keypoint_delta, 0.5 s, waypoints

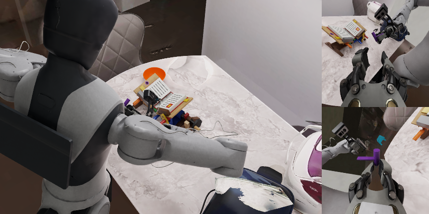R -151 1178 1123, -63 14 76, 50 83 26, 14. L -273 1129 1180, 93 23 -28, -20 -34 -92, 33. Camera 1398, 0 72 69, 100 0 0

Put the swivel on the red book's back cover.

R491494530470506462457476467 L500500500499498496501501504
